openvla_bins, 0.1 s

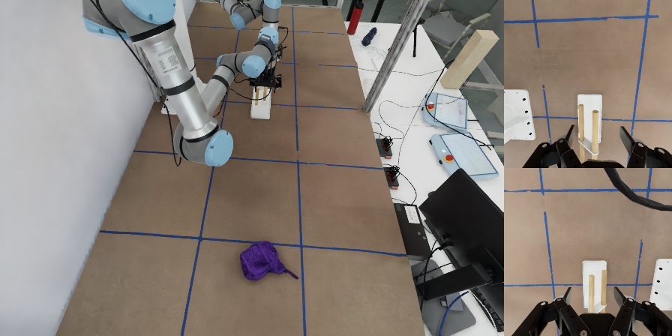R 64 -371 1259, 0 42 91, -100 -7 4, 87. L 81 -551 1385, -3 70 71, 100 8 -3, 87. Camera 1004, 1 -57 -82

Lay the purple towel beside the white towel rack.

128 130 124 128 128 128 254 128 123 128 128 128 128 255
